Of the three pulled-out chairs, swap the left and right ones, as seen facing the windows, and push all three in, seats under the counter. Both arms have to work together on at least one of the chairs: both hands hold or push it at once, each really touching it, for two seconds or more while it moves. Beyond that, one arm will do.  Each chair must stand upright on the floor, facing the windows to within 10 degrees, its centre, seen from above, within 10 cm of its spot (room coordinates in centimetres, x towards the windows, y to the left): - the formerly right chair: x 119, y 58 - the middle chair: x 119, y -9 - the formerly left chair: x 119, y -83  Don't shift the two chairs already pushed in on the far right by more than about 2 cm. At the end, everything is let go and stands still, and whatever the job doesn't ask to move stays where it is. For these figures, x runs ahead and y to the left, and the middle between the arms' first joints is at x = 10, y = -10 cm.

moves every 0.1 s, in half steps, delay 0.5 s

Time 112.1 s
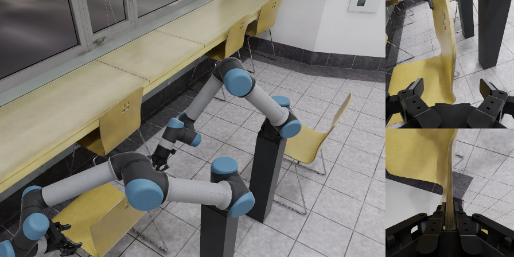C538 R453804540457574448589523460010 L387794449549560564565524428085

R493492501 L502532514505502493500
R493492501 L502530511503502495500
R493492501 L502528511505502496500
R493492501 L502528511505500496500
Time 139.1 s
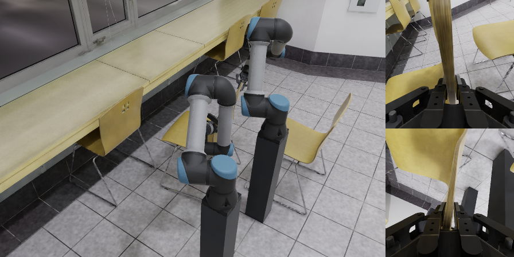C538 R585799740461572443592530475013 L544817662542548577576527441012

R527498537498506501490 L515500548501506502490
R527498535 L515498545503506500490
R525498532500506500490 L513498542503506500490
R523498530 L512498538503506500490
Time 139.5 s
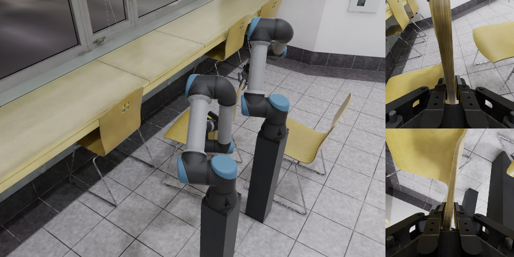C538 R588798745460572444592530473013 L546817667543548576575527440012

R521498527 L510498536
R520498523500504500490 L508498533
R518498521 L508498530
R516498518498504501490 L506498529503504500490
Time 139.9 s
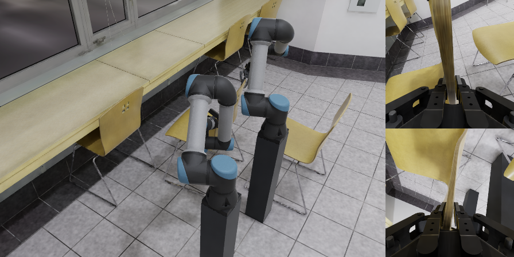C538 R592798749459572444591530471013 L547817673545548575574527438012

R514498517 L507498526
R513498515 L505498524
R512498514500504503490 L504498523
R510498512 L504498520
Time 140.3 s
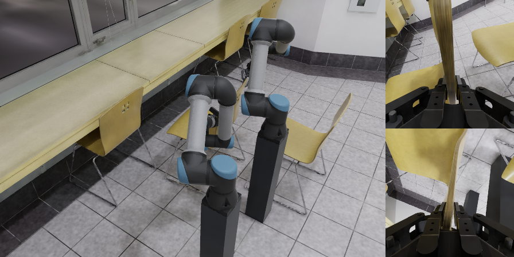C538 R594798753458572445591529469013 L549817677546548574573527437012

R509498511 L503498519503504500490
R506498510 L502498517
R506498510 L503498516
R505498509 L502498514
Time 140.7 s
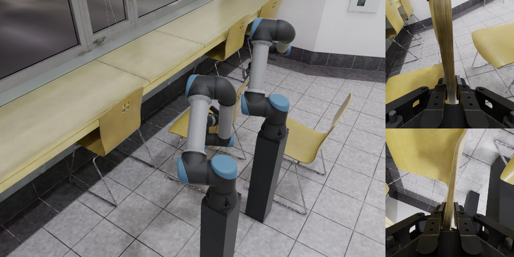C538 R596798755457572446590529468013 L550817679547548574572527436012

R504498507 L502498514
R504498507500502500490 L501498513
R505498506 L501498513
R505498506 L501498513
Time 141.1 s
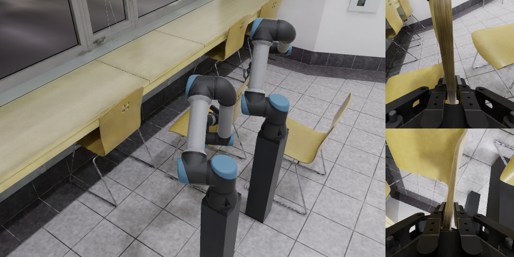C538 R597798756456572446590530467013 L550817681548548573572527435012

R505498506 L501498513
R505498506 L501500513
R505498506 L501500513504502502490
R505498506 L501500513
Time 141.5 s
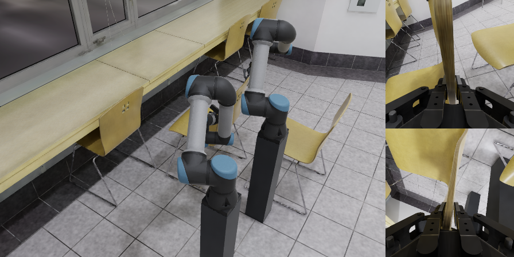C538 R598798757456572446590530467013 L551817682549548573571527435012

R505498506 L502498511
R505498506 L502498511
R504498505 L501498510
R503498503 L501498507
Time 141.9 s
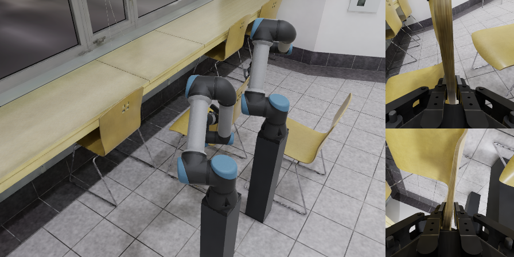C538 R598798758456572447589530466013 L551817683549548573571527435012

L500500506
L500500506
L498500504
L500498503
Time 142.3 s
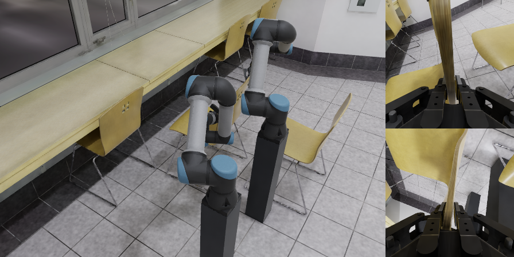C538 R599798759456572447589530466013 L551817684549548573571527435012

hold
hold
hold
hold
hold
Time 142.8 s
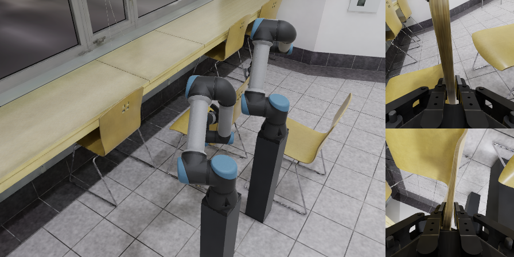C538 R599798759456572447589530466013 L551817685549548573570528435012

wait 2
R505500506500504500490 L502500511500502500490
R513500515 L507500523500504500490
R520500523500506500490 L510500533
R525500529498506501490 L514500541499506498490
R528500532498508501490 L514500544499506498490
R530500532498508501490 L515500545497506500490
R530500532498508501490 L517500547497506500490
R528500532500506500490 L515500542498506501490
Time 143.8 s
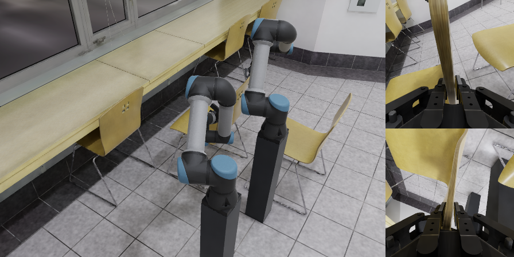C538 R600798760455572447589530466013 L551816686549547573570529434012

R529500530500506500490 L517500544498506501490
R529500530500506500490 L517500544500506500490
R530500532499506498490 L520500544500506500490
R530500532499508498490 L520500544499506498490
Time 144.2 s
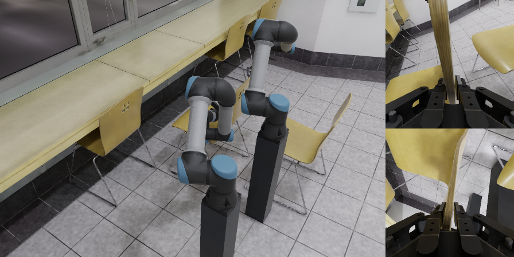C538 R604798764454572449588530463013 L553816691551547572568528433012

R532500533497508500490 L521500545499506498490
R533500532498508501490 L521500545499506498490
R533500532498506501490 L521502545498508501490
R532502531500506500490 L520502544498506501490
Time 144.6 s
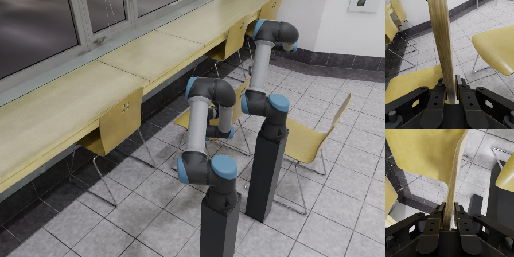C538 R608798768452572450587530461013 L555816697553547570566529431012

R532502531500506500490 L521502543498506501490
R532500531500506500490 L521500543500506500490
R532500531500506500490 L522500544499506498490
R535500531500506500490 L524500543499506498490
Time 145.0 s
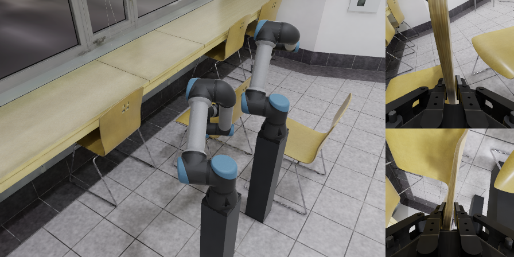C538 R612798772451572451586530458013 L557816702555547569565528429012

R533500529500506500490 L523500541499506498490
R532500528500506500490 L521500540500506500490
R529500528500506500490 L522500537498506501490
R527500525500506500490 L519500534498506501490
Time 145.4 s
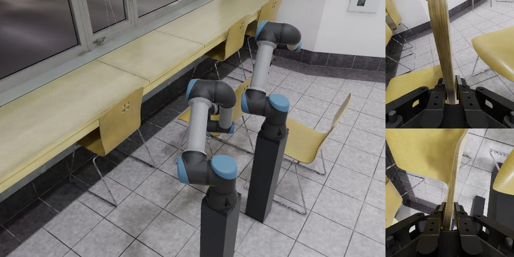C538 R616798776450572452585530456013 L559816707556547568563529428012

R524500522 L518500532
R519500518 L515500524
R515504508499504498490 L515502514499504498490
R514506501 L515506502
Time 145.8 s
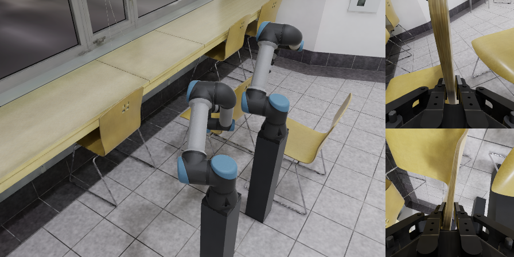C538 R620798779449572453584530455013 L561816713558547566561528426012

R513508494 L516508494497502497490
R512510490497502497490 L515508490
R511510488 L515510487496500495490
R509510489496500495490 L515510487
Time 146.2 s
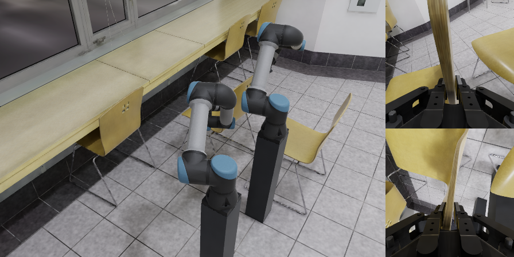C538 R623798782448572454583530453013 L563816716559547565559529425012

R508510488 L514508488
R506510489 L514508488
R506510489 L512508487497500497490
R505508490 L511508488
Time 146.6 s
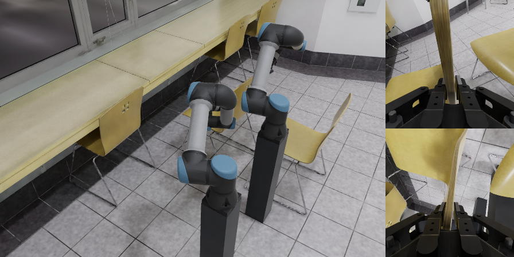C538 R624799782448572454583529452013 L564817717560547564559528424012

R503508492 L511506488496500498490
R503508492499500498490 L511506491
R502506493 L511504491
R502506493 L511504491497500497490
